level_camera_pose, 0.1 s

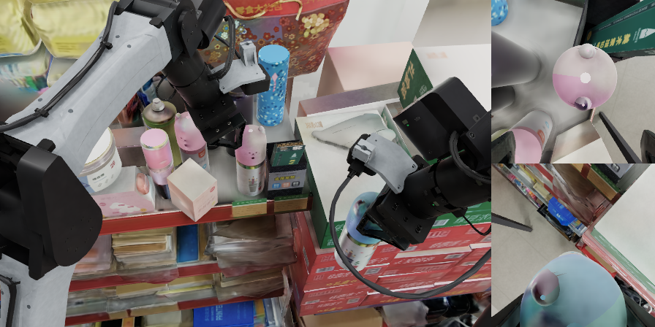R 185 474 275, -32 91 26, 62 0 78, 59. L -34 474 450, 34 93 16, 41 1 -91, 85. Camera 670, 0 79 61, 100 0 0
R546619319468591526562500578059 L491618363534593516541501409085

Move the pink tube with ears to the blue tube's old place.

R546619319468591526562500578048 L495619363541591511527499404085
